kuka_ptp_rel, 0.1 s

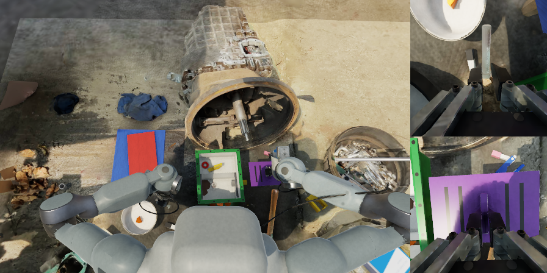R joints 0 26 -69 111 120 -25 47, 399 -248 220, 26 5 -97, 7 -100 -4, 8. L joints 23 -39 49 -109 -150 -35 -80, 261 201 171, -15 10 -98, 89 -42 -17, 13. Camera 7 17 1583, 38 1 -93, 2 -100 -1

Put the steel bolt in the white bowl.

R: GRIP(0.0)
L: PTP_REL {A1 0.30, A2 0.56, A3 0.25, A4 -0.23, A5 0.47, A6 -0.39, A7 0.17}
L: GRIP(0.0)
